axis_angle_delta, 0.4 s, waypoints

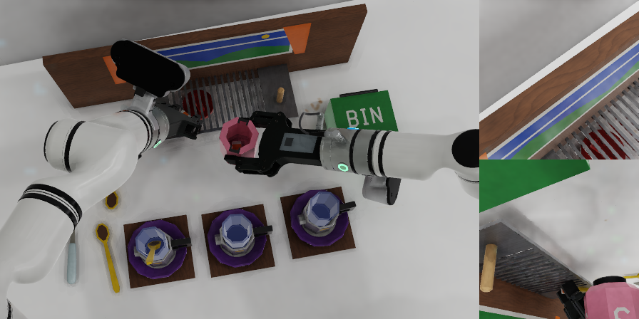R 444 4 116, 38 78 -50, -90 44 1, 52. L 522 81 52, 40 -30 -87, -60 -80 0, 31. Camera 174 51 929, 29 -5 -96, -16 -99 0

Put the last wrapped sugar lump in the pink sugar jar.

right position: 0.0 0.0 0.0; rotation: -0.86 0.21 0.46 0.1; gripper: 1.1
left position: 0.1 -0.2 0.0; rotation: -0.31 0.05 0.95 0.2; gripper: 1.4
